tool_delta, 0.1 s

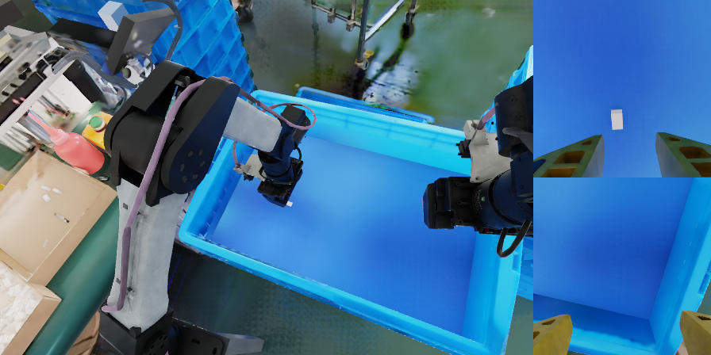R 213 467 166, 3 97 25, 99 0 -11, 69. L -67 689 322, 1 100 1, 46 -1 89, 33. Camera 744, -14 87 46, 99 16 0

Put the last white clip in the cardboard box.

R500500500500500500501 L497492510503501500501
